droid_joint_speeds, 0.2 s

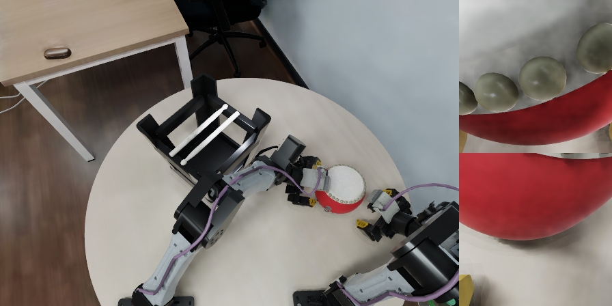R joints -57 101 46 -34 -47 -108, 246 -389 34, 63 38 -68, 68 -68 25, 94. L joints -45 135 95 -11 36 55, 330 -240 37, -5 -78 -63, -92 28 -27, 94. Camera -34 17 889, 50 0 -87, -4 -100 -2

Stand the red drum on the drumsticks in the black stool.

[0.00, -0.02, -0.01, 0.00, 0.02, 0.01, 0.00, 0.00, 0.00, 0.00, 0.00, 0.00, 0.00, 0.00]
